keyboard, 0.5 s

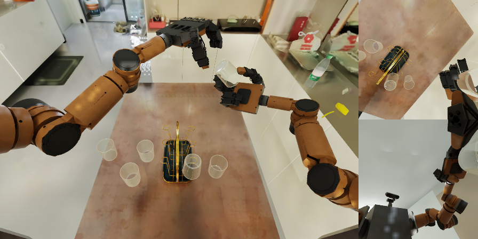R 215 407 612, -58 -81 -14, 82 -58 -2, 44, tips -88 -59 160, -118 -138 141, -79 -139 143, -37 -90 42, -19 -109 36. L 108 329 611, 44 89 -12, 18 5 98, 106, tips -94 61 159, -144 173 148, -120 195 146, -37 91 42, -19 109 35. Base. Head 0 49. Camera 799, 1 74 67, 100 -2 0

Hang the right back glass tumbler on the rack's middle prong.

R> a67 r62 s1 i1 l3 x4 L> x1 B 0 0 0.1
